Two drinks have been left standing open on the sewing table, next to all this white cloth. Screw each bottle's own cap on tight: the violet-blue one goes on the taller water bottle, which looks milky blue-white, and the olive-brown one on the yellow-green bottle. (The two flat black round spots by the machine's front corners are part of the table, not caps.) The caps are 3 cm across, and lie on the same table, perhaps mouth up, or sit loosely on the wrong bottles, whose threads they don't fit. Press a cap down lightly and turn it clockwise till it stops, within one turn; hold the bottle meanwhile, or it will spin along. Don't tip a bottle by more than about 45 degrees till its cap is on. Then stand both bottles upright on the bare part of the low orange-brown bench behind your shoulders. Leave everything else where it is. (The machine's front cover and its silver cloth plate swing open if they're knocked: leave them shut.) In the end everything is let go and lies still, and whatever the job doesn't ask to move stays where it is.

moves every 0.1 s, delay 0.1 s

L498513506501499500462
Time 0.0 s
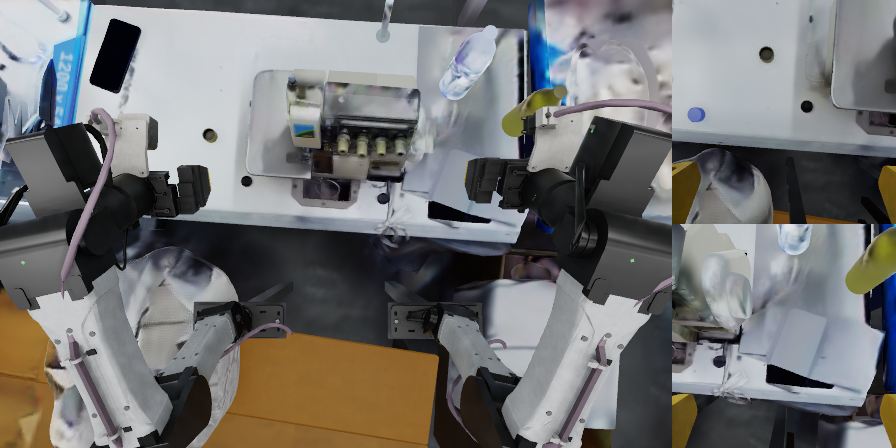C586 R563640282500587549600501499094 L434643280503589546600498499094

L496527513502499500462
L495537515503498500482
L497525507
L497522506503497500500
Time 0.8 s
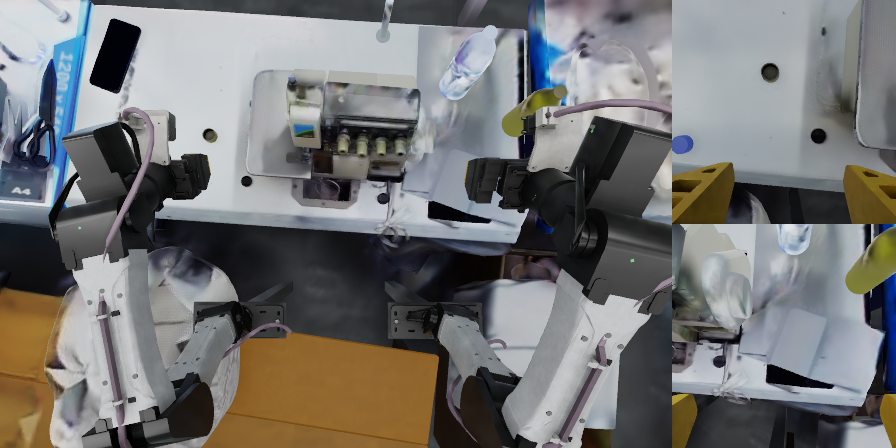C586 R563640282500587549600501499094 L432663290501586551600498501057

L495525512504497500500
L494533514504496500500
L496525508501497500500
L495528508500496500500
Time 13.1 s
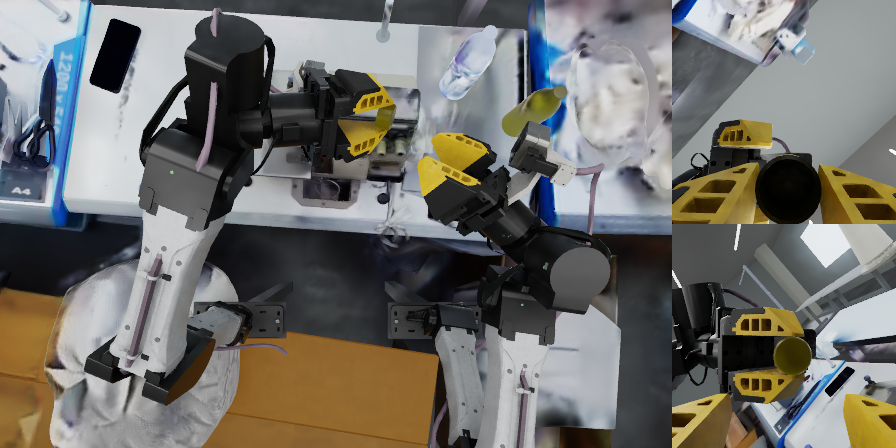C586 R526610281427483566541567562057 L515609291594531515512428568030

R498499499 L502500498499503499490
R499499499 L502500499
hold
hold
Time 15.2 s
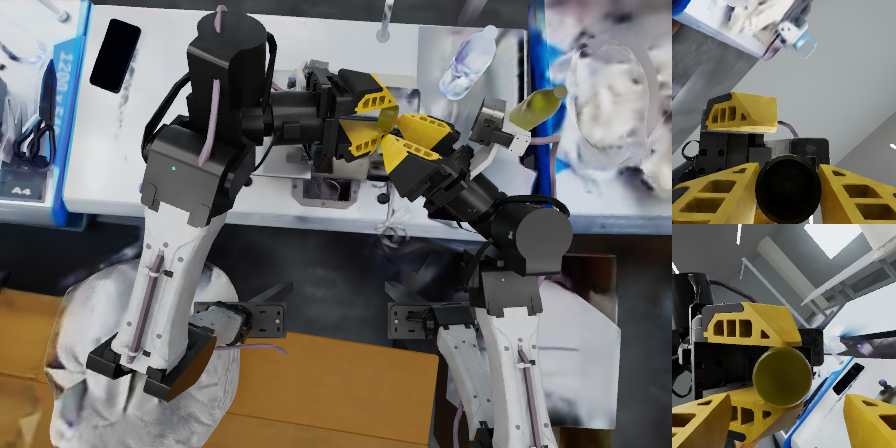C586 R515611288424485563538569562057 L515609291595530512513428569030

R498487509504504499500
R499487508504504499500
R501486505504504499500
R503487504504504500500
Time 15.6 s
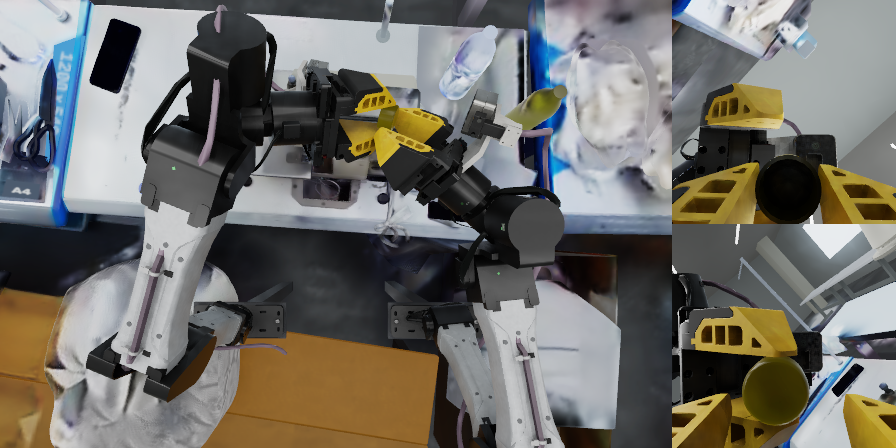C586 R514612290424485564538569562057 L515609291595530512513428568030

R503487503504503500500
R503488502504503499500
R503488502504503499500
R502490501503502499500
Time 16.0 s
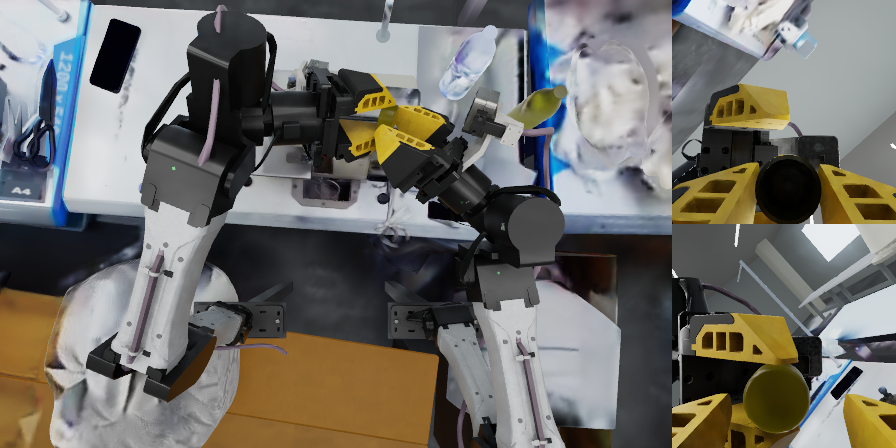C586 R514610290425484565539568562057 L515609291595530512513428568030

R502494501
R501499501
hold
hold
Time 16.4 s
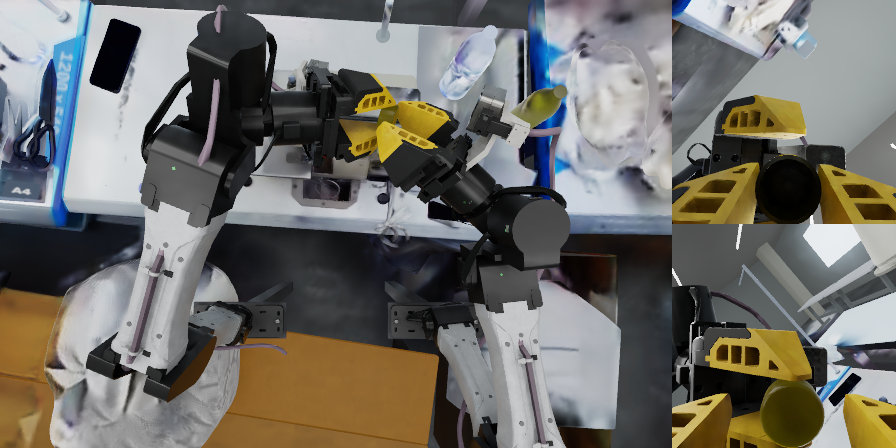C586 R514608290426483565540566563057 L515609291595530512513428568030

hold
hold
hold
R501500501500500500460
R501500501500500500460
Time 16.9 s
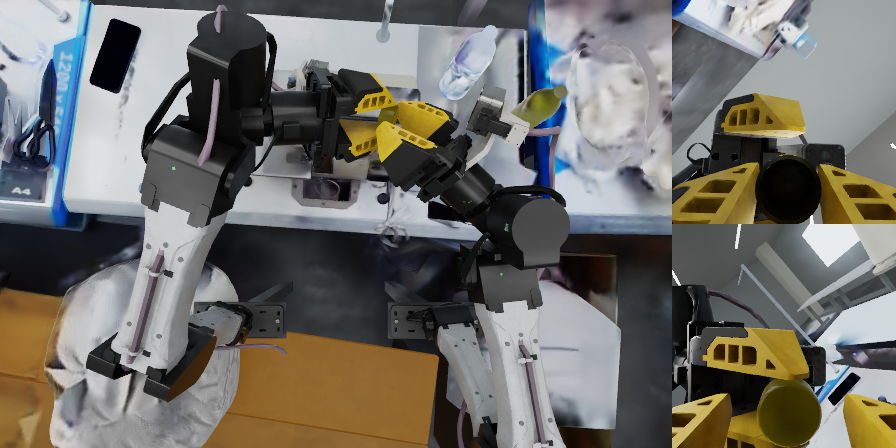C586 R514608291426483565540566563046 L515609291595530512513428568030

R501500501500500500465
R500499500501500500471
R500499500501500500471
R500499500501500500471
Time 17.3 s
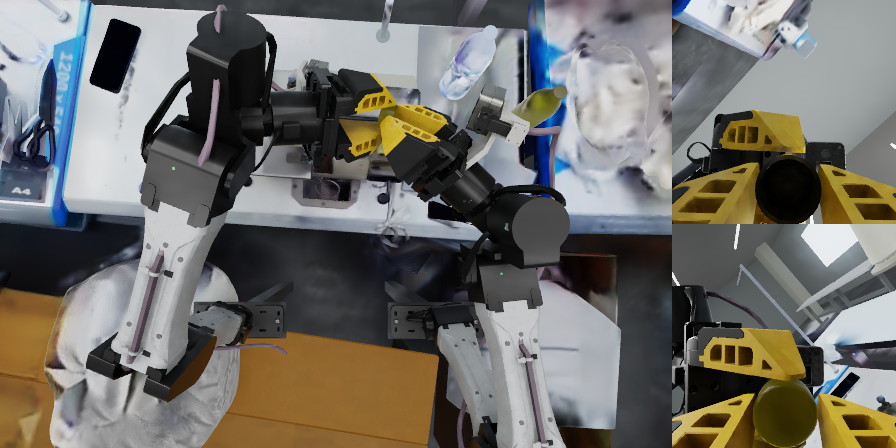C586 R514608291426484565541567563030 L515609291595529512513428568030

hold
hold
L500501500500500500528
L500501500500500500528
L500501500500500500522
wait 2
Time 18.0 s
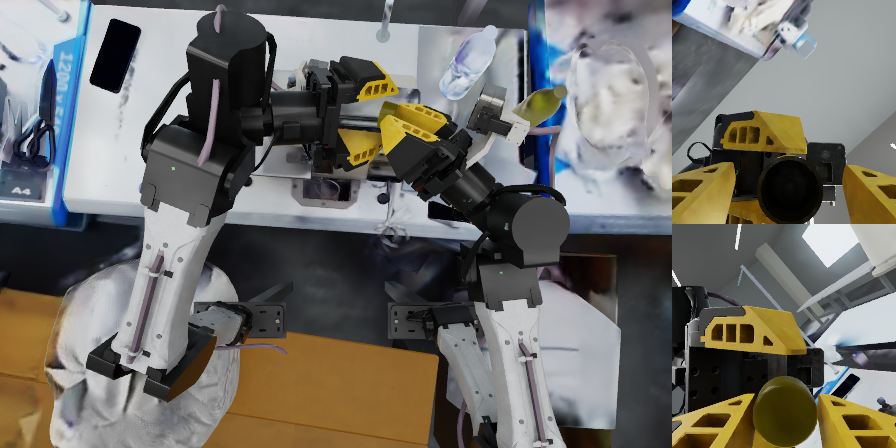C586 R514608291426483565541566563030 L515609291595529513513428568056

hold
L487497498
L474494496
R513507497498502498490 L464488494
R526514495497505496490 L460477494505501497500
R524514494497504496490 L472476492507503496500
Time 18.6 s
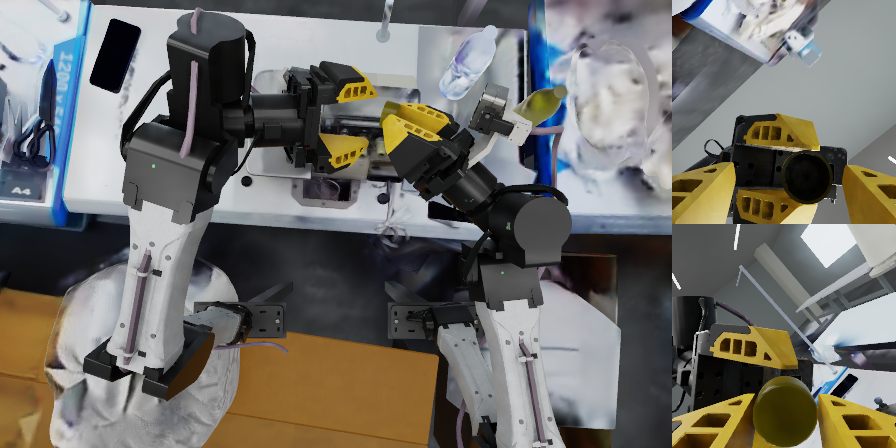C586 R517609291427484567542566562030 L508610290593534513514433573056

R522520499496506494490 L486481493507504495500
R523530508492507491490 L495489495504504496500
R526533514492509490490 L497492496502503497500
R528529515494510489490 L497493497502502497500
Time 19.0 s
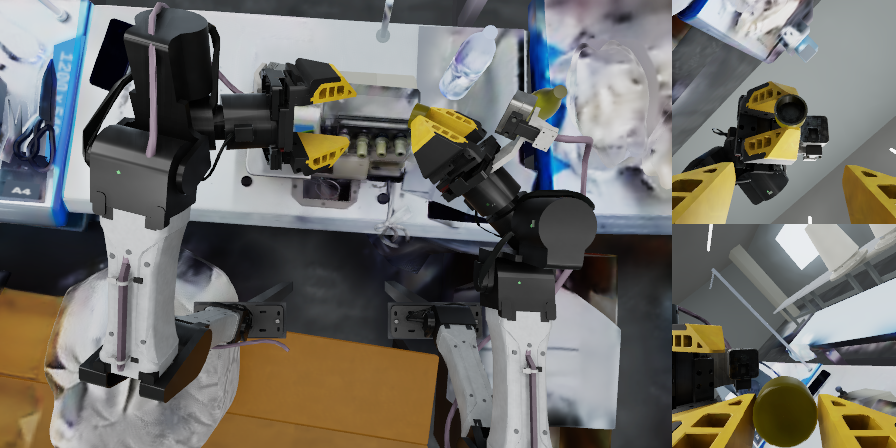C586 R526614293433493574552567553030 L503607289594531513514429570056

R529527517494511488490 L496493498501501497500
R527522516494511489490 L496493498
R530516517495512487490 L497494498
R534515519494514486490 L499495497
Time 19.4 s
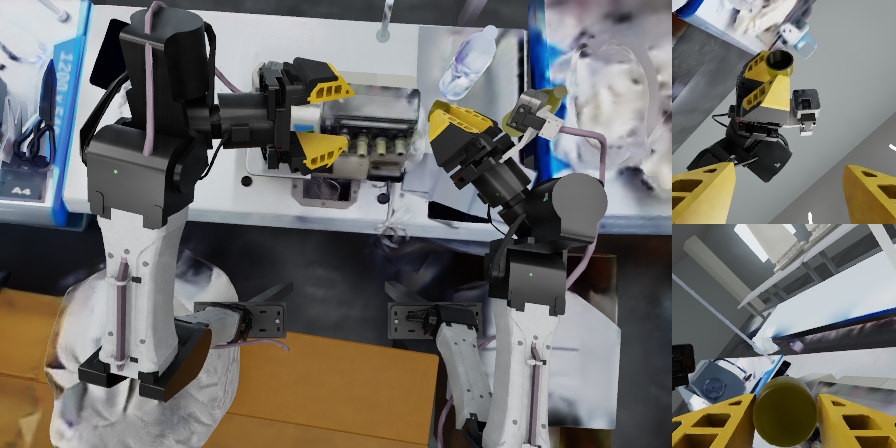C586 R534624298442508581564566540030 L503606289595530513513429569056

R529511516496512488490 L499496498
R531512517494514488490 L499497498
R534513517490515487490 L499498498
R540512520488517486490 L499498498
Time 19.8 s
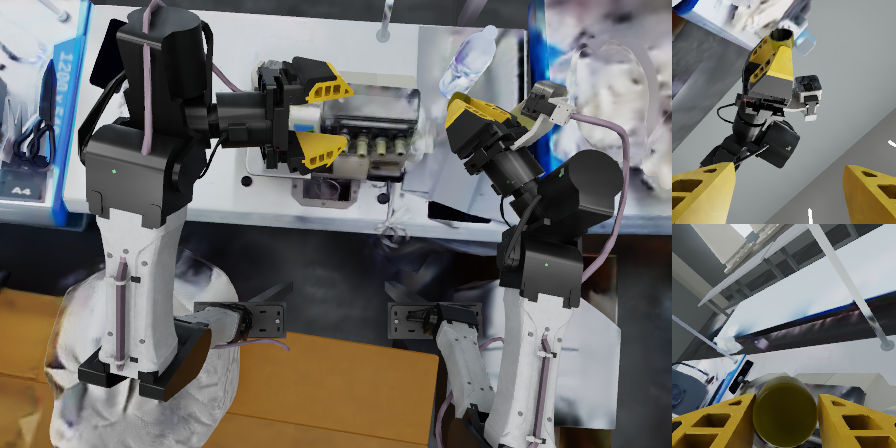C586 R543629303454522586575561525030 L503605289595529512513429569056

R542511520487518485490 L499498498
R542509519487518485490 L499499499
R541508517486518485490
R544509516485518485490
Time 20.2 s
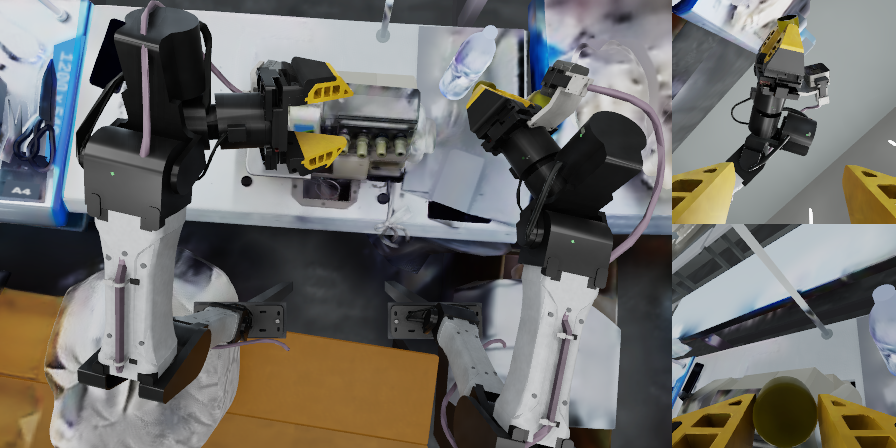C586 R554633309472542586585552502030 L502605289595529512513428568056

R545511515483517485490
R548515514482516486490
R549518512482514486490
R538514508488510489490
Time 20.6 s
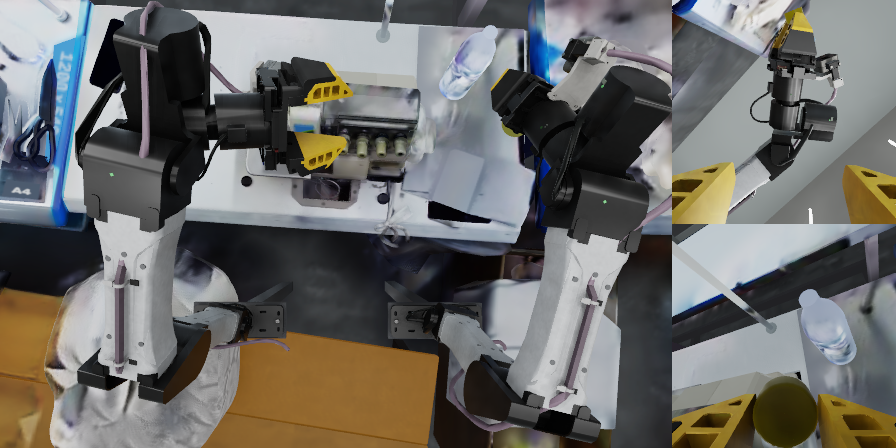C586 R566637314491561579590539480030 L502605289595529512513428568056

R536516505488507490490
R536518503486506490490
R536518504486505491490
R537523504485503491490
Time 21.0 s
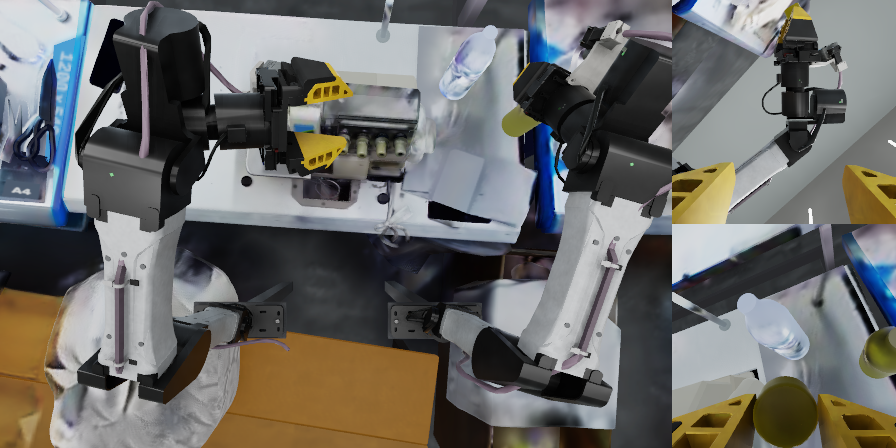C586 R577642316504572569591526468030 L502605289595529512513428568056

R537525502484502492490
R537525502485501492490
R527519501489501494490
R523516499491500495490
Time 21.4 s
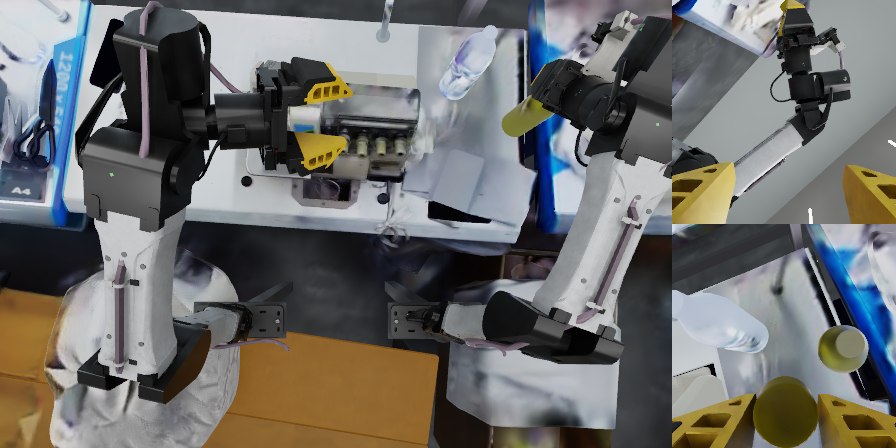C586 R587649318511582557592514463030 L502605289595529512513428568056

R520513498491500495490
R520513499492500496490
R518515499492501497490
R516514498492501498490
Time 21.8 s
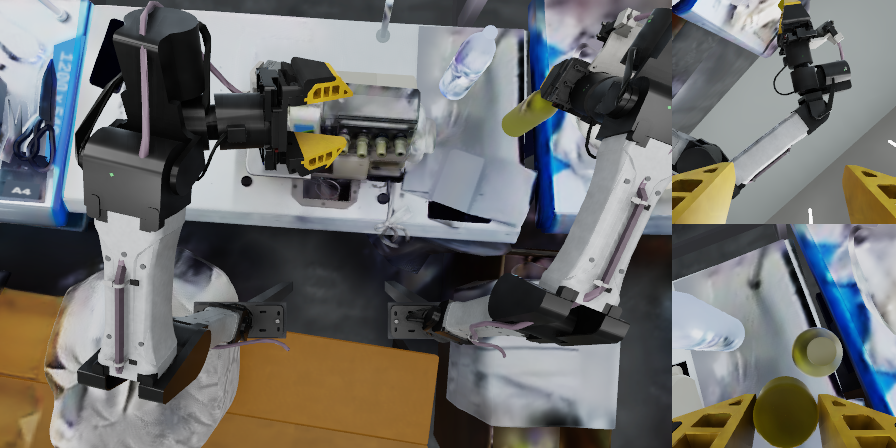C586 R593653318514585551593507463030 L502605289595529512513428568056

R513511498493501498490
R512510498495501498490
R511509498495501498490
R511510497494501499490
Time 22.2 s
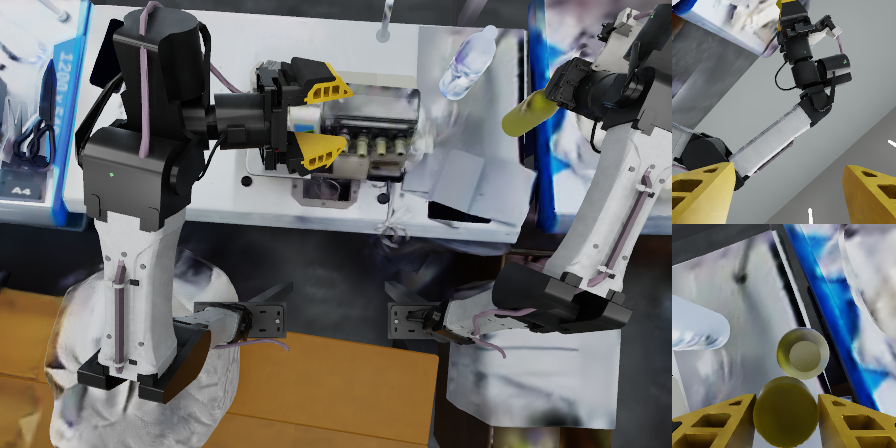C586 R596655319516587547593503463030 L502605289595529512513428568056

R511511497494501499490
R509510497495501499490
R506507497497501500490
R504505497
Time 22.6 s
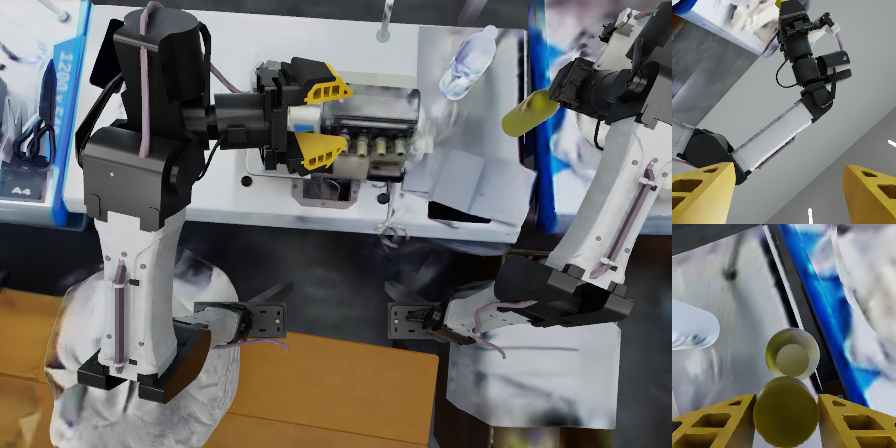C586 R598657319517588544593500463030 L502605289595529512513428569056

R504505497
R504505497
R503505497
R502504498
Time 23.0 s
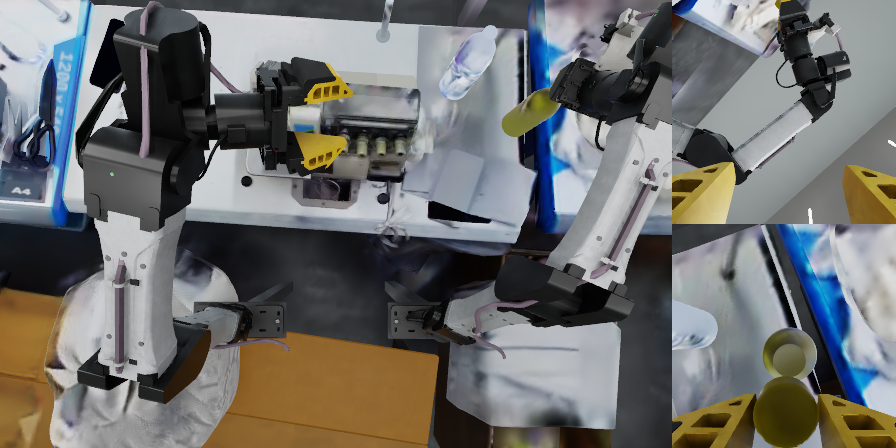C586 R599657319517588544593500463030 L502605289595529512513428569056

R501504499
R501503500
hold
hold
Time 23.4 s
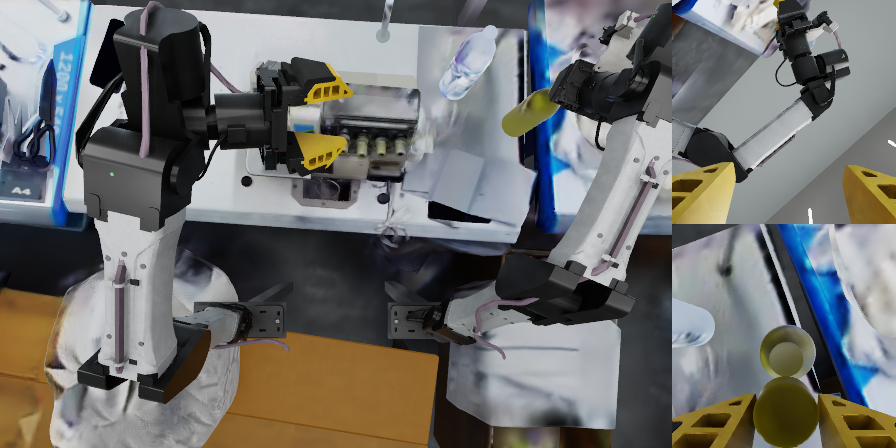C586 R599658318517589542593500463030 L502605289595529512513428569056

hold
R503502507
R506506515
R506512515
R504517511
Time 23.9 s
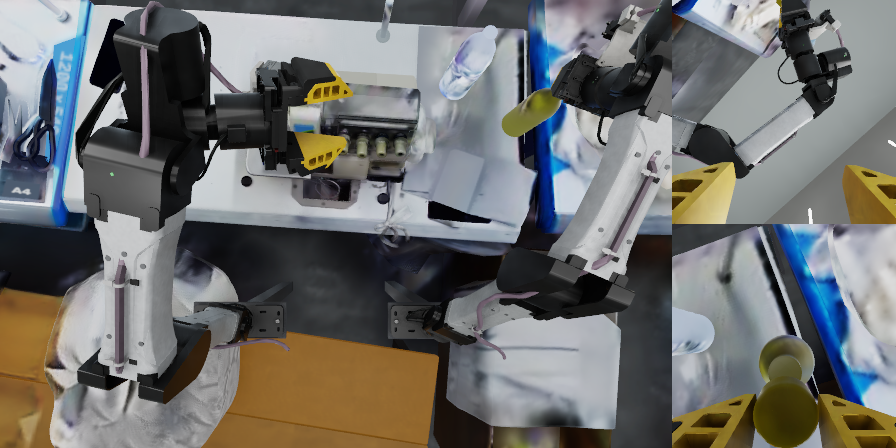C586 R600659321517589542593500463030 L502605289595529512513428569056

R502516507
R500516503
R498516499
R497515497
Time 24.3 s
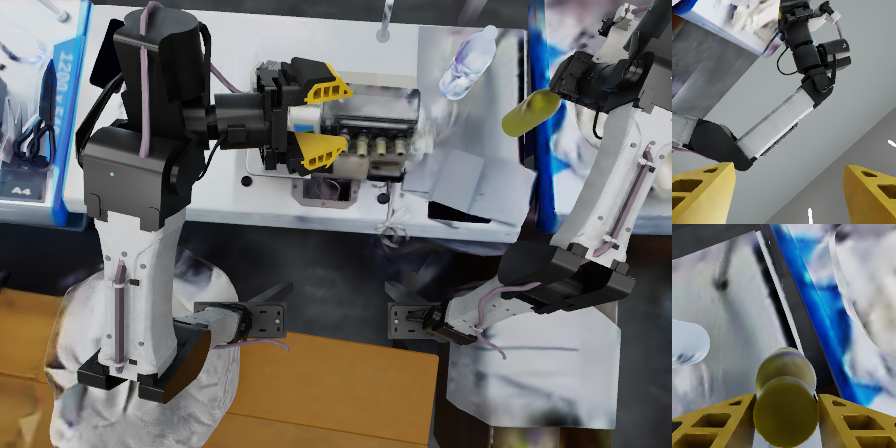C586 R602663324518589543593500463030 L502605289595529512513428569056

R498510498
R497512497
R497510497
R497508497
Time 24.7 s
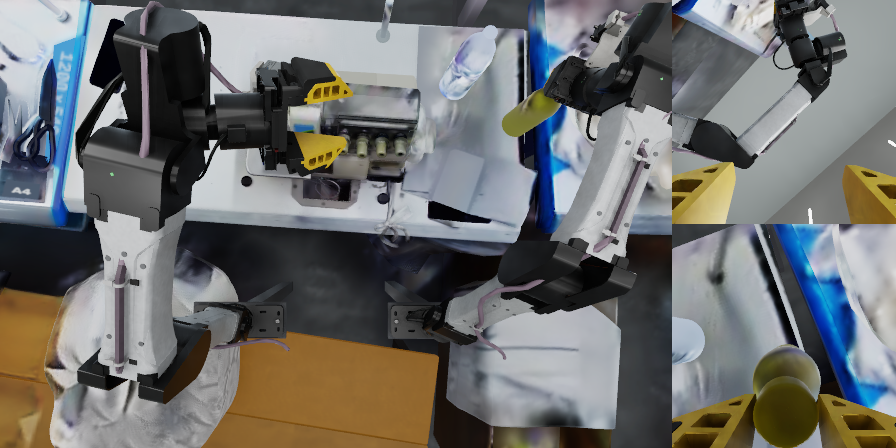C586 R602667324517589541593500463030 L502605289595529512513428569056

R497506497
R496505494
R495505493
R495505494
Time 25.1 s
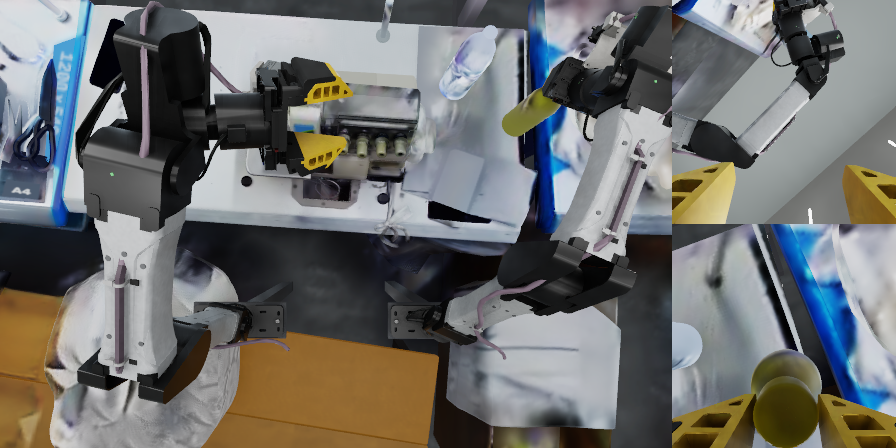C586 R602668325518589543593500462030 L502605289595529512513428569056

R496505494
R496504494
R496504495
R497504497
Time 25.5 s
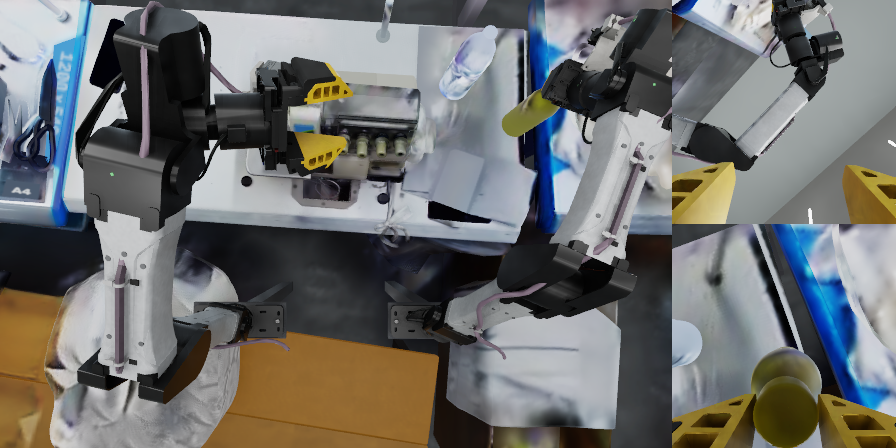C586 R602668324518589543593500462030 L502605289595529512513428569056

R498504498
R498504499
R498504500
R499504500
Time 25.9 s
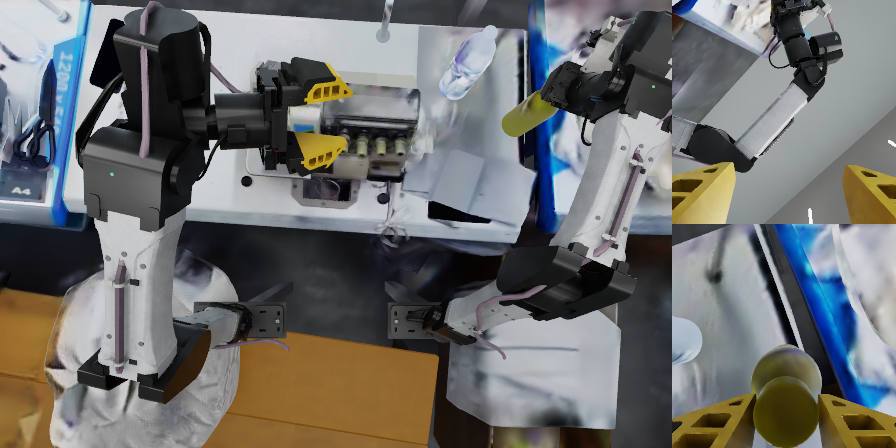C586 R601668323518589543593500462030 L502605289595529512513428569056

R499503500
R499503500
R499503500
R500503500
R499503500
R499503500
R500503500
R500503500
R500502500499500500540
R500500500500500500540
R501499500500500500540
R502492503503500499526
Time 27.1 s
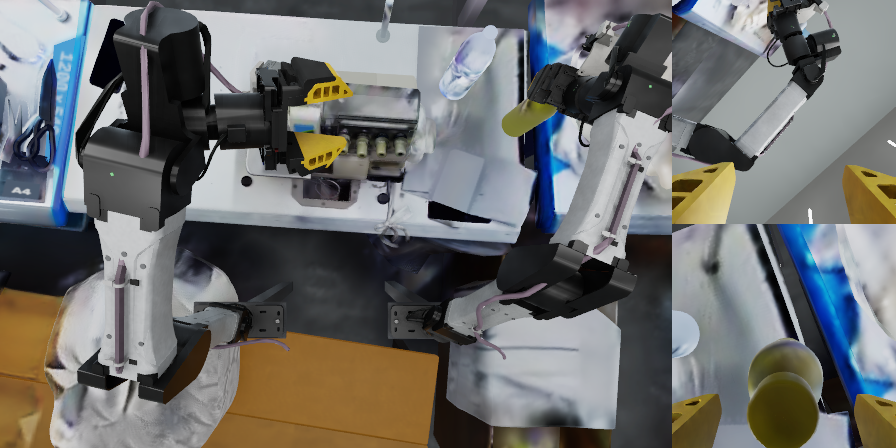C586 R601671322517590540593500462071 L502605289595529512513428569056

R497487494511500495521
R492485484519500492508
R488481473524500490500
R487469471529500487500
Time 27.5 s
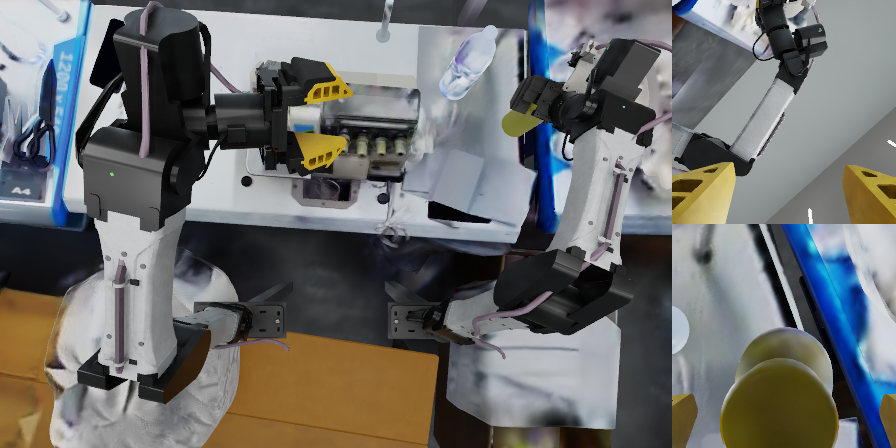C586 R599678319519587545593500462094 L502605289595529512513428569056

R488479474528500488500
R489497475523501490500
R491505479518501492500
R492509480517501493500
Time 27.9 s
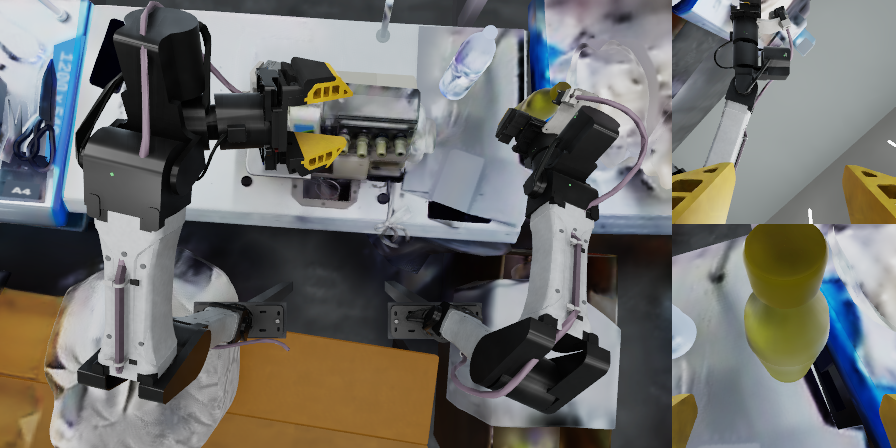C586 R595681309528569566592499461094 L502605289595529512513428569056

R493505483520501491500
R493504484520501491500
R495509489519501491500
R499510496519501491500
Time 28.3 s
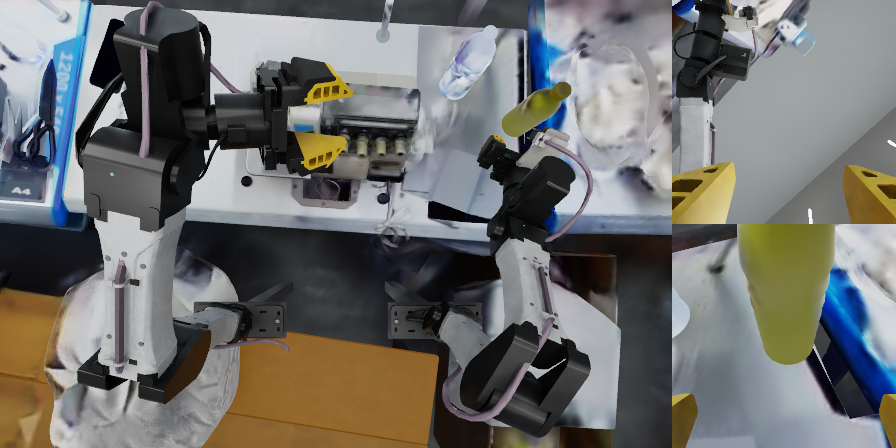C586 R592690302533554577592500461094 L502605289595529512513428569056

R501510499516501493500
R504512506509501496500
R508503513508501496500
R510493519509501496500
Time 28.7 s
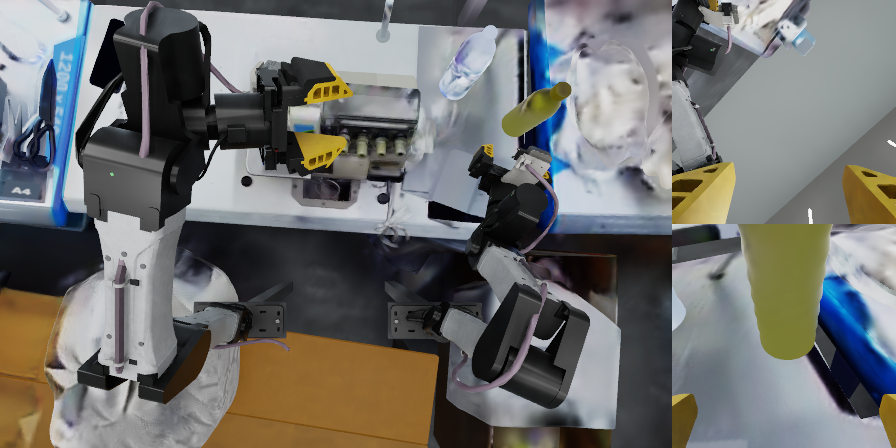C586 R591698301536540584592500460094 L502605289595529512513428569056

R510490518508501496500
R509487518508501496500
R510482520509501495500
R511480521509501495500
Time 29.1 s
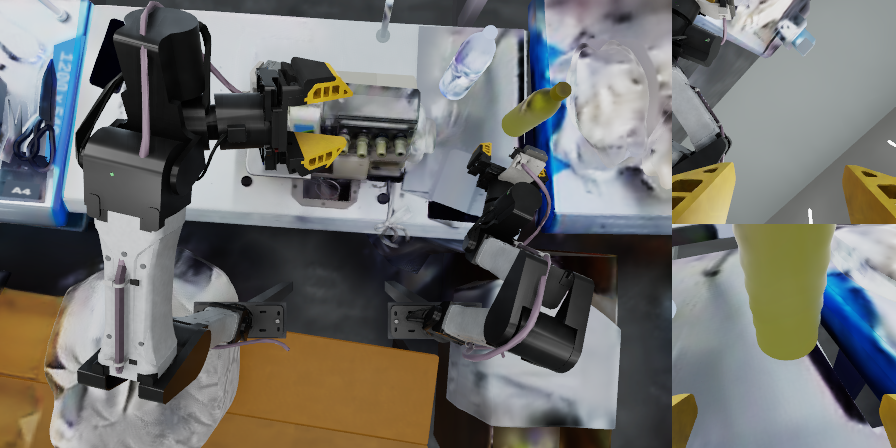C586 R592702303537539585592500460094 L502605289595529512513428569056

R512478522510501495500
R512477522510501495500
R511477520509501495500
R509476517508501496500
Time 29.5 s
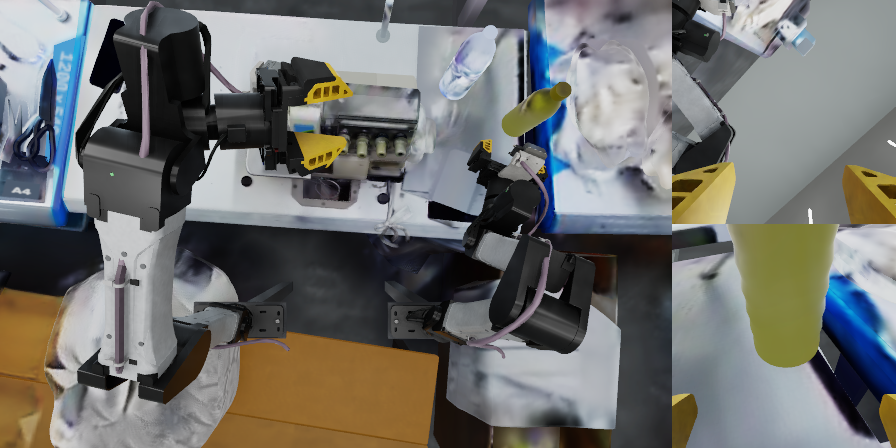C586 R593704305537537585592500460094 L502605289595529512513428569056

R509474516509501495500
R509473516509501495500
R509474515508501496500
R508475515508501496500
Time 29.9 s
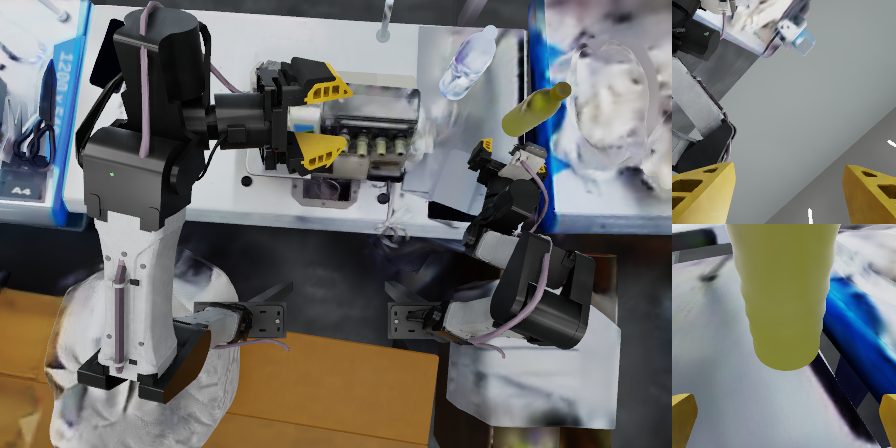C586 R594703306537535586592500460094 L502605289595529512513428569056

R507479511506501496500
R504486506504501497500
R502491503
R501492502
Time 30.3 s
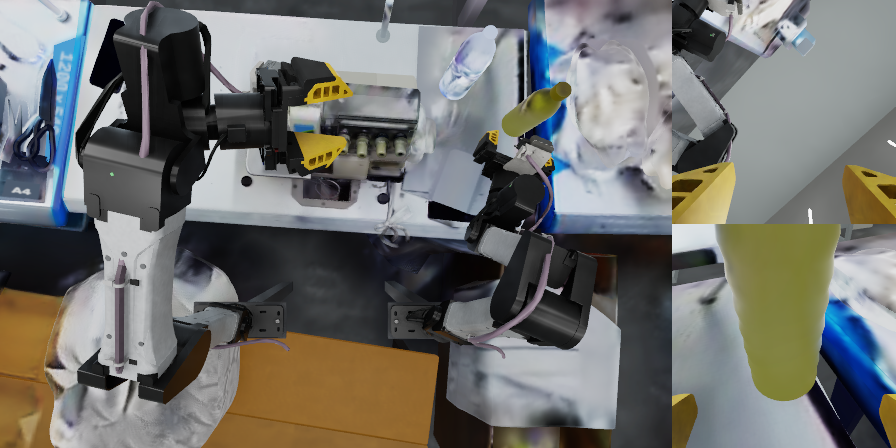C586 R596700309539531587591500459094 L502605289595529512513428569056

R500493502
R500494502
R499495501
R499495501
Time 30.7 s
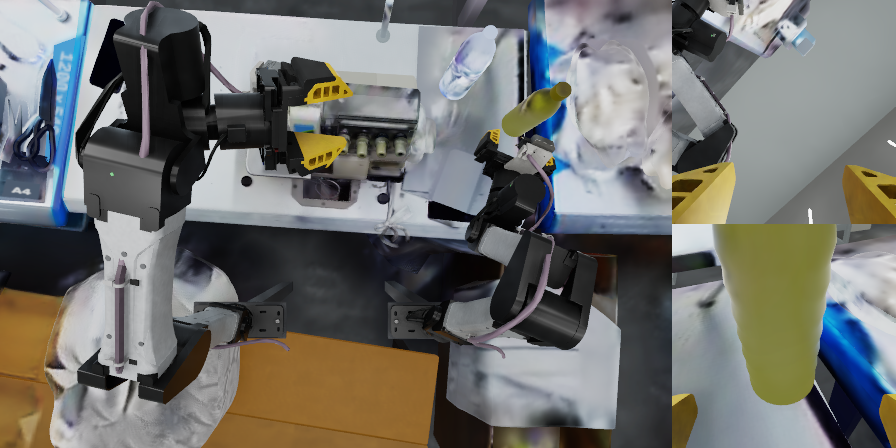C586 R596699309540530587591500459094 L502605289595529512513428569056

R499497501
hold
hold
hold
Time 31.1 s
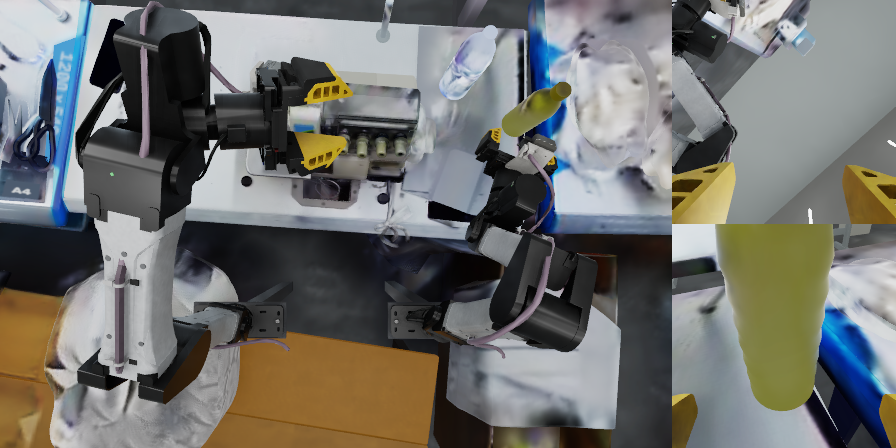C586 R596698309540529587591500459094 L502605289595529512513428569056

R503504512502499499500
R507507522505499498500
R506513522503499499500
R504525516499499501500
R504522514499499501500
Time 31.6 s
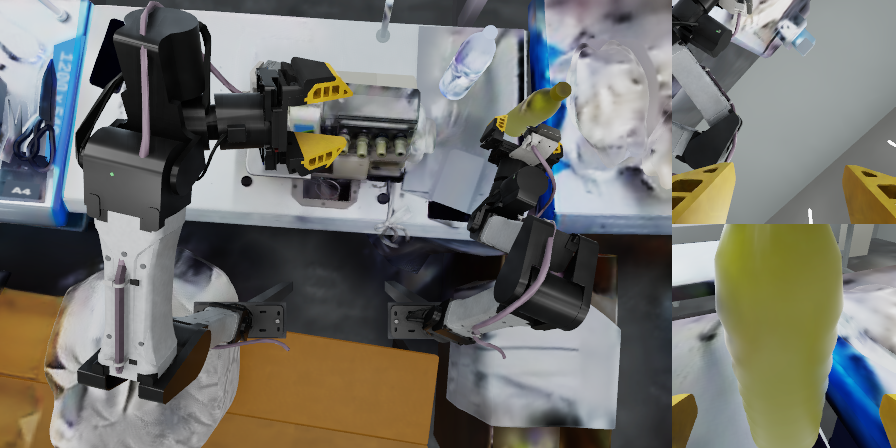C586 R598696316540520589591500459094 L502605289595529512513428569056

R505519515500500500500
R503519511
R502519508498500501500
R502519506
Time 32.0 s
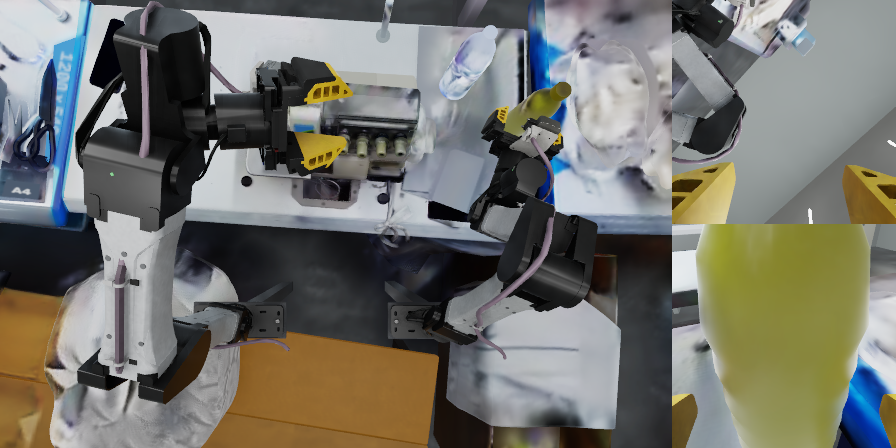C586 R600697321540516590591500459094 L502605289595529512513428569056

R502519506498500501500
R502519506498500501500
R503519506498500501500
R502519505498500501500
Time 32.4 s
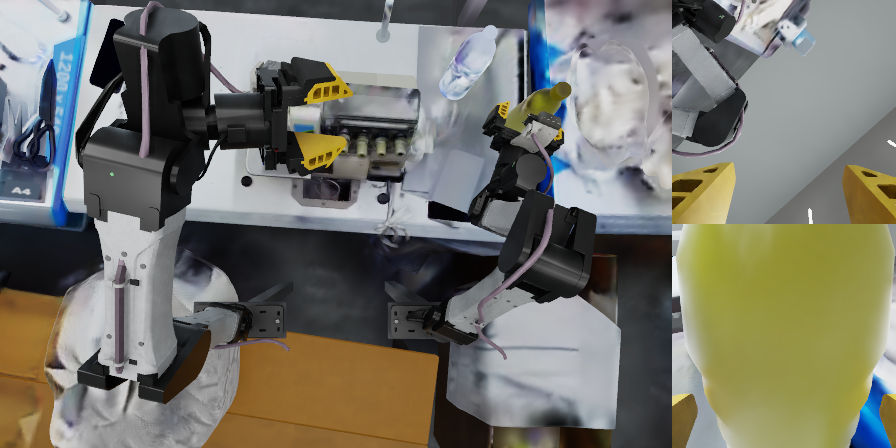C586 R601697324540514590591500459094 L502605289595529512513428569056

R501519502
R500519499497500502500
R499518498496500502500
R500518498496500502500
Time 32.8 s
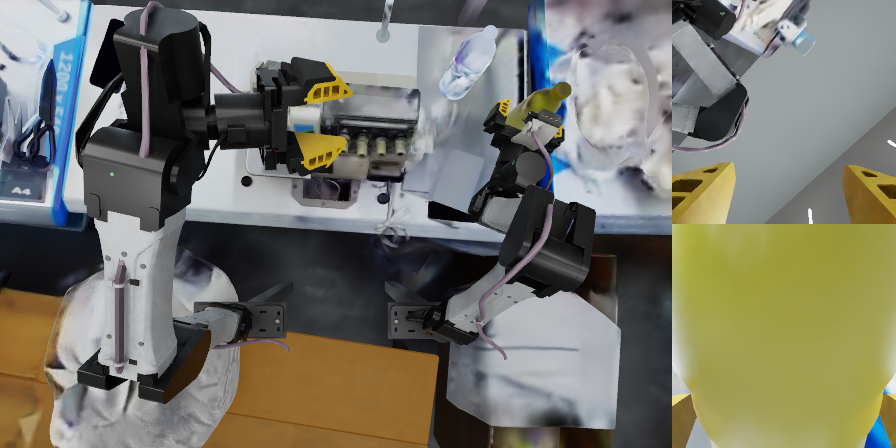C586 R602697325540512591591500459094 L502605289595529512513428569056

R500517498496500502500
R499518498496500502500
R499515498497500501500
R500510499
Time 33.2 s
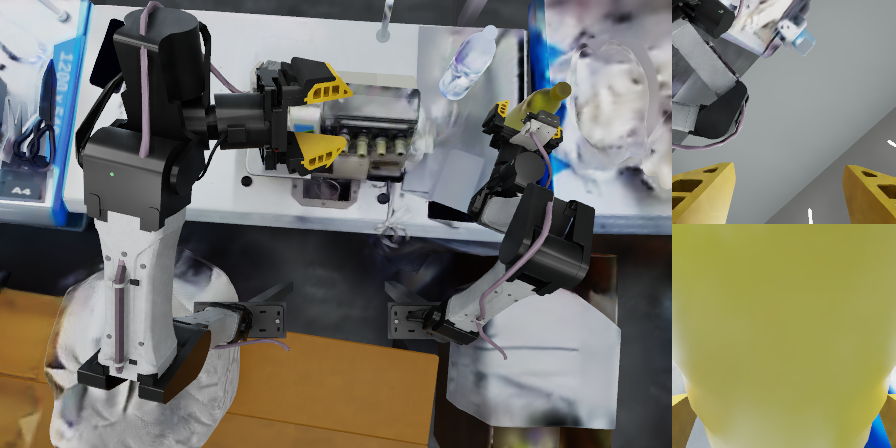C586 R601700325540514590591500459094 L502605289595529512513428569056

R500504499
hold
hold
hold
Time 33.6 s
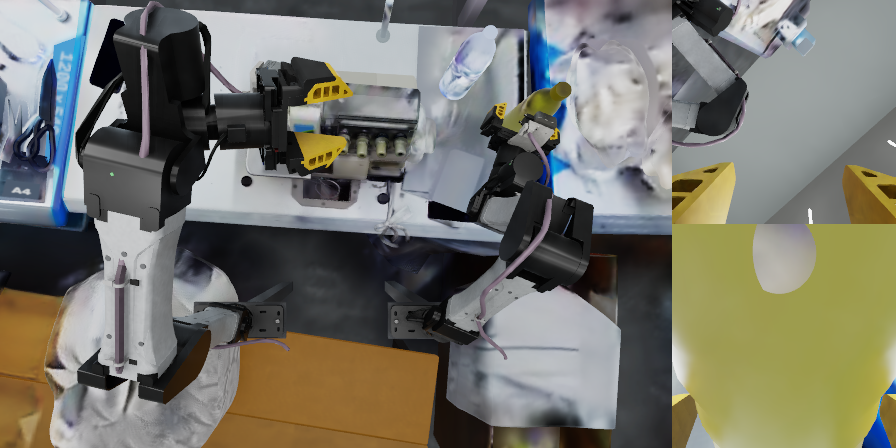C586 R601702325540516590591500459094 L502605289595529512513428569056

hold
hold
R500501500500500500460
R500501500500500500460
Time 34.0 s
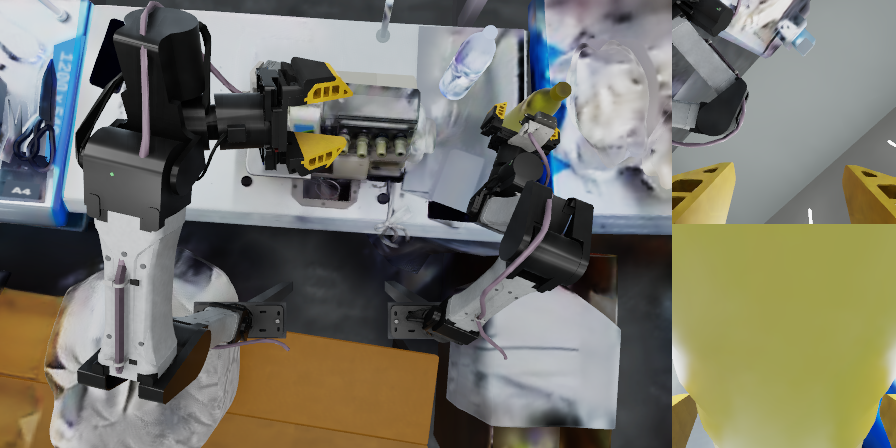C586 R601701325540515590591500459073 L502605289595529512513428569056

R500501500499500500460
R500501500499499500460
R500501500500499500460
R499501500500499500460
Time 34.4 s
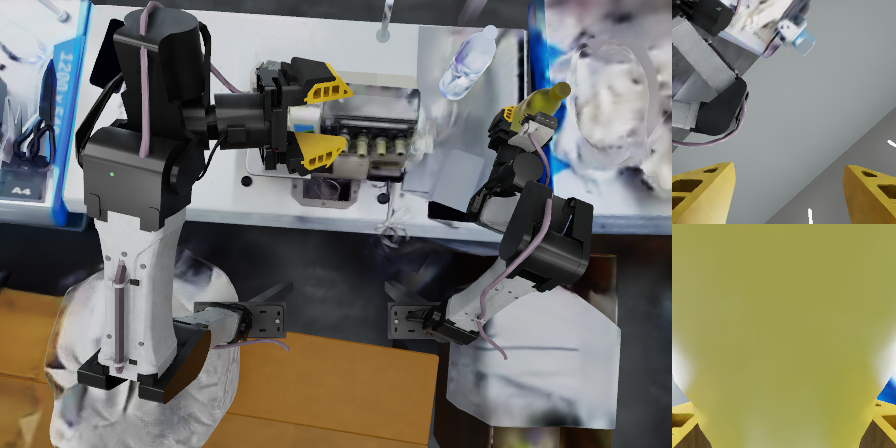C586 R601702325541515590591500459059 L502605289595529512513428569056

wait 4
R499486496
R497472493
R496471493
R487465486501494498490
